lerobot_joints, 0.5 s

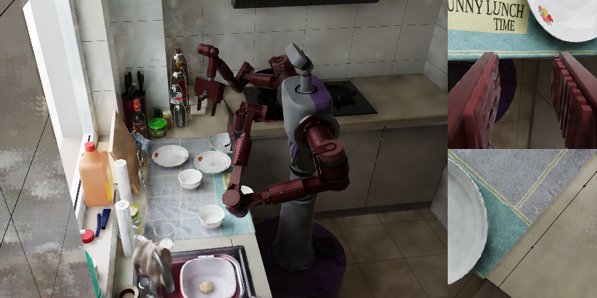R joints 158 -36 -107 -108 91 125 4, 391 -406 170, 18 21 -96, 65 -76 -5, 92. L joints 12 95 -28 -113 -73 105 -113, 298 -19 174, 6 -35 -93, 10 -93 36, 23. Camera 511 1558 1278, -9 -82 -56, -99 11 0
{"right_j1.pos": 158.4, "right_j2.pos": -35.6, "right_j3.pos": -107.4, "right_j4.pos": -108.1, "right_j5.pos": 90.6, "right_j6.pos": 125.5, "right_j7.pos": 3.8, "right_grip.pos": 100, "left_j1.pos": 12.0, "left_j2.pos": 94.8, "left_j3.pos": -28.5, "left_j4.pos": -112.6, "left_j5.pos": -72.6, "left_j6.pos": 105.2, "left_j7.pos": -112.7, "left_grip.pos": 25}

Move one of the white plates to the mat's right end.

{"right_j1.pos": 158.3, "right_j2.pos": -35.7, "right_j3.pos": -107.2, "right_j4.pos": -108.1, "right_j5.pos": 90.5, "right_j6.pos": 125.6, "right_j7.pos": 3.7, "right_grip.pos": 100, "left_j1.pos": 12.8, "left_j2.pos": 106.0, "left_j3.pos": -18.3, "left_j4.pos": -103.5, "left_j5.pos": -61.6, "left_j6.pos": 91.8, "left_j7.pos": -118.2, "left_grip.pos": 24}
